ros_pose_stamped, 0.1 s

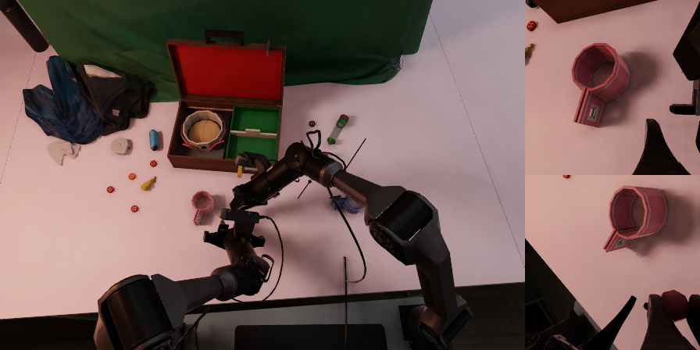R 300 114 77, -18 70 -69, 21 -66 -72, 23. L 254 142 56, 67 25 -70, -5 -92 -38, 30. Camera -2 56 903, 42 -1 -91, -7 -100 -2
right_pose: {position: {x: 0.3004, y: 0.1135, z: 0.0770}, orientation: {x: -0.911, y: -0.132, z: 0.042, w: 0.389}}
right_gripper: {position: 0.0226}
left_pose: {position: {x: 0.2541, y: 0.1417, z: 0.0561}, orientation: {x: -0.918, y: 0.092, z: -0.345, w: 0.172}}
left_gripper: {position: 0.0302}

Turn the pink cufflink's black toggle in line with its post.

right_pose: {position: {x: 0.3004, y: 0.1133, z: 0.0767}, orientation: {x: -0.911, y: -0.132, z: 0.042, w: 0.388}}
right_gripper: {position: 0.0161}
left_pose: {position: {x: 0.2650, y: 0.1369, z: 0.0593}, orientation: {x: -0.920, y: 0.100, z: -0.341, w: 0.166}}
left_gripper: {position: 0.0295}
